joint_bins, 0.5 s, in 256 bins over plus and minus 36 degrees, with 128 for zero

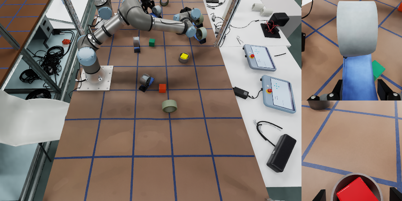R joints 108 -30 49 -112 -49 -86, 709 190 68, -18 64 -75, 96 26 0, 88. L joints -80 -77 -142 -29 51 53, 434 142 206, 40 -56 -72, -79 -62 4, 54. Camera 430 -1154 989, -1 50 -86, 100 0 -1

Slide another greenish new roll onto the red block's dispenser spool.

113 118 139 128 116 141 255 128 128 128 128 128 128 39
